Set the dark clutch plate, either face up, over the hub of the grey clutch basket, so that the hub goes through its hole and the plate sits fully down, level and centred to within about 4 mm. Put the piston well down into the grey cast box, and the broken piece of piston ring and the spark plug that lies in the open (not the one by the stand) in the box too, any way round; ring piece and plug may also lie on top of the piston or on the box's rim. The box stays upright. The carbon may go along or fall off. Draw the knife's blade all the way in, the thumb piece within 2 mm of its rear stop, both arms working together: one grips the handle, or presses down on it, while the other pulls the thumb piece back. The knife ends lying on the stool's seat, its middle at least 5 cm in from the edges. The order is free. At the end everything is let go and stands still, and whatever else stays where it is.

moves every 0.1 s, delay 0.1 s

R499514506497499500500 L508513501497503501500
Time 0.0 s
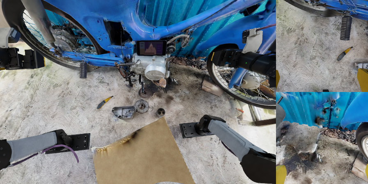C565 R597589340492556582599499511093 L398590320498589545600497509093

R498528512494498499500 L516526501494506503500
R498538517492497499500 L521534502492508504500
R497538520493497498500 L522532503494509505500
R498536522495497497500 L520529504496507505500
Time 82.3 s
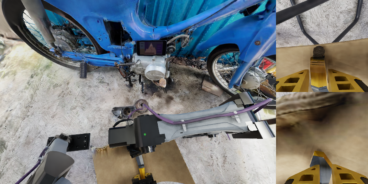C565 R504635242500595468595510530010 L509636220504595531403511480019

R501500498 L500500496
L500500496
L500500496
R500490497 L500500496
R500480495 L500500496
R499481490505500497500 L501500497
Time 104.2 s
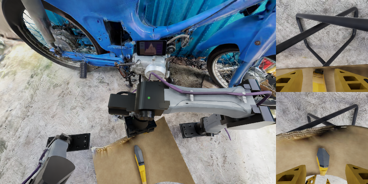C565 R503622258495593465596515525044 L511634209509598520402513482035

R501489497498497504500 L498460527506498490500
R501490497498497504500 L498461527506498490500
R501490497498497504500 L498461527506498490500
R501491497498498504500 L498461527507498490500
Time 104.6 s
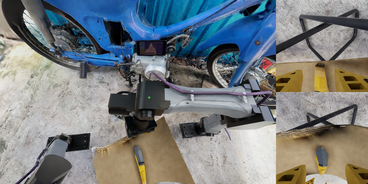C565 R503622258495593465595515526044 L511630209512598518403516481035

R501491497498499504500 L498465527507498491500
R501491497498499503500 L498468527508498492500
R500493498498500503500 L499469528508498492500
R500496499 L499469528508497493500
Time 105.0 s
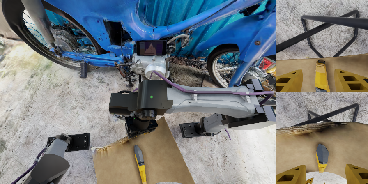C565 R503620257493593463594518528044 L511629208514598517403517481035

L499469528508497493500
L499469528508497493500
L498471527508498493500
L498475524508498494500
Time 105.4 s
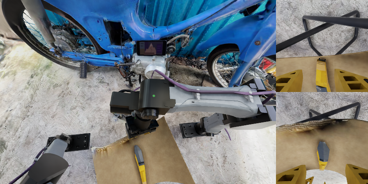C565 R503619257492592462594519528044 L511626209516597516404519481035

L499484522508498496500
L501495517508499498500
L502502511506499500500
L502503505504500500500
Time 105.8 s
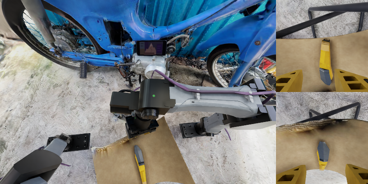C565 R503619257492592462594519527044 L510620214520596521405524480035

L501504502
L501504500
L501504499
L501505498
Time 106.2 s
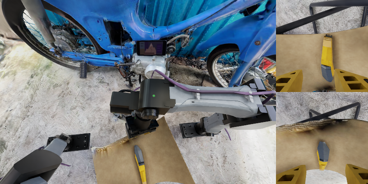C565 R503619257492592462594519527044 L510620215521595523405525481035

L501504498
L501504498
L501504498
L501504498
L501504498
L501504498
L501504499
L500502499
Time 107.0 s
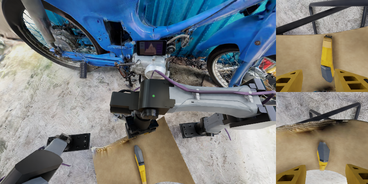C565 R503619257492592462594519527044 L510621215520595524405525481035

hold
hold
hold
hold
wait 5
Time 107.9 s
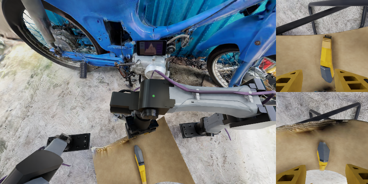C565 R503619257492592462594519527044 L510621215519595524405524481035

hold
hold
hold
hold
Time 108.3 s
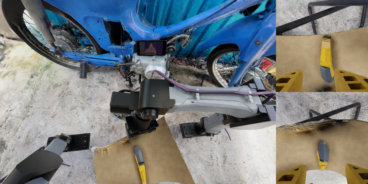C565 R503619257492592462594519527044 L510621215519595524405524481035

done
